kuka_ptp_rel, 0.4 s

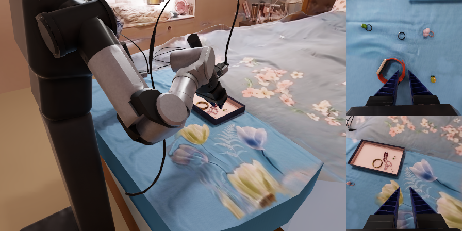R joints -18 -50 15 -122 -38 73 -65, 433 -240 151, 60 16 -78, 26 -96 0, 29. L joints -3 19 -32 -124 1 94 52, 274 136 22, 34 0 -94, 1 -100 0, 28. Camera -190 -859 695, 47 68 -56, 83 -56 0

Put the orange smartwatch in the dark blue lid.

R: GRIP(29.0)
L: PTP_REL {A1 -0.39, A2 1.00, A3 -0.98, A4 1.94, A5 0.42, A6 -2.21, A7 -1.22}
L: GRIP(23.7)
